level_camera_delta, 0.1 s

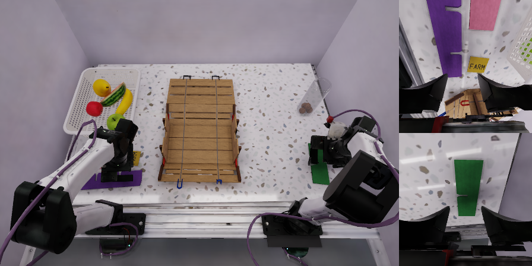R 464 805 331, 3 95 30, 99 0 -10, 86. L -268 795 310, -32 94 8, -11 -12 99, 82. Camera 850, 0 87 50, 100 0 0

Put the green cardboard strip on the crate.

R502507498500502500501 L486508474487503507501
